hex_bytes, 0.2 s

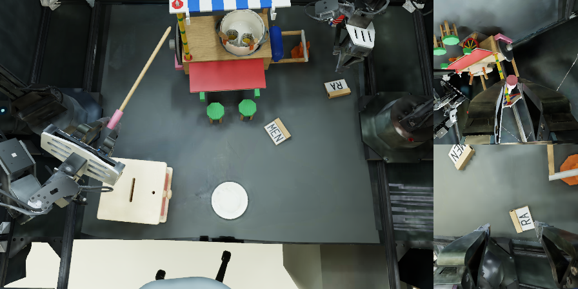R 308 677 378, -18 93 -31, 13 34 93, 59. L -220 565 173, 24 60 76, -86 -23 46, 14. Camera 818, -1 97 22, 100 1 0

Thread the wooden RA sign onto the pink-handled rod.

78F8158B870F6CB71500085879D8678FE78895FFFF
